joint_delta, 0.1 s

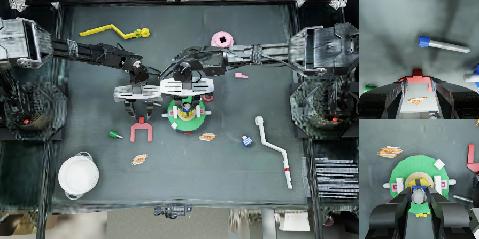R joints -8 23 -1 17 71 77, -8 -25 97, -28 -1 -96, 1 100 -1, 21. L joints 15 18 28 -35 55 -52, -18 123 26, -49 -3 -87, 1 -100 2, 33. Camera -264 -1 990, 24 0 -97, -1 -100 0

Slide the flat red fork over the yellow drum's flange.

R499498500496500500479 L495507506492490507499
